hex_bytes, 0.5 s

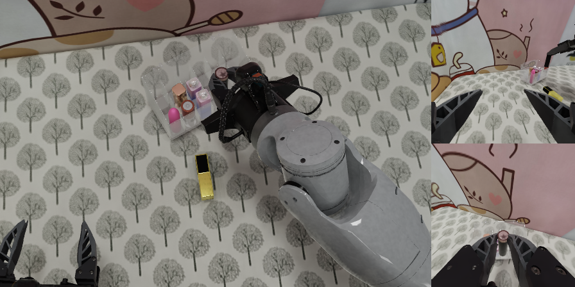R 13 793 406, -42 50 76, 88 1 48, 20. L -229 817 181, 2 24 97, 100 2 -3, 79. Camera 952, 0 93 36, 100 0 0

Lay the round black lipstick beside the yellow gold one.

3B46D25616AE5EB8FFC97800800800800800800000
